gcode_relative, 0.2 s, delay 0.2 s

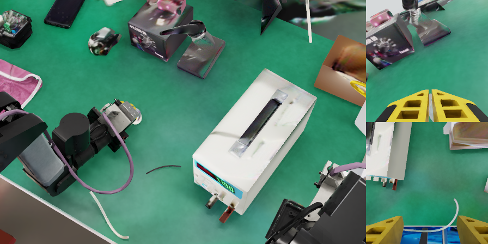R 283 -277 312, 49 0 -87, 0 -100 0, 52. L 442 159 52, 96 -16 -22, -23 -90 -37, 3. Camera 45 -201 947, 42 23 -88, 49 -87 0

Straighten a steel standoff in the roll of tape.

T1 G91 G1 X0.0 Y0.0 Z0.0 A0.0 B0.0 C0.0 S52.0
T2 G91 G1 X-0.2 Y-0.3 Z-0.1 A-9.5 B2.1 C1.8 S0.0
